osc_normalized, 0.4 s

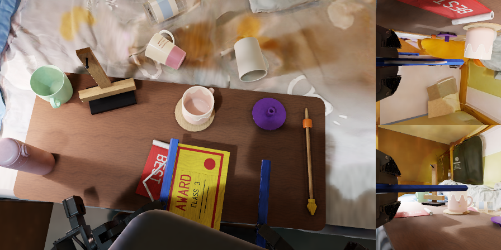R 135 -148 174, 62 79 -1, 0 -1 -100, 13. L 163 87 174, 59 -80 9, 0 11 99, 13. Camera 164 24 925, 26 3 -97, 10 -99 0

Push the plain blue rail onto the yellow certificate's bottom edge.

[0.079, 0.223, 0.054, -0.009, -0.006, -0.045, 1.00, 0.000, 0.000, 0.000, 0.000, 0.000, 0.000, 1.00]
